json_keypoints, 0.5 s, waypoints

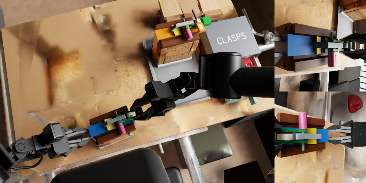R 308 -93 114, -6 78 -62, 100 9 1, 26. L 287 87 78, 8 -79 -60, -99 -11 0, 18. Camera 118 -40 932, 30 -8 -95, -27 -96 0
{"right": {"points": [315.7, -187.1, 187.9, 285.2, -95.3, 113.3, 331.1, -91.2, 113.8]}, "left": {"points": [277.0, 182.7, 150.8, 268.0, 85.4, 78.5, 306.0, 89.4, 78.4]}}

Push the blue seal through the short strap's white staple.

{"right": {"points": [313.9, -185.7, 186.2, 273.6, -94.7, 111.9, 337.3, -89.0, 112.0]}, "left": {"points": [274.8, 180.6, 151.2, 250.2, 81.5, 79.2, 319.6, 88.9, 79.1]}}
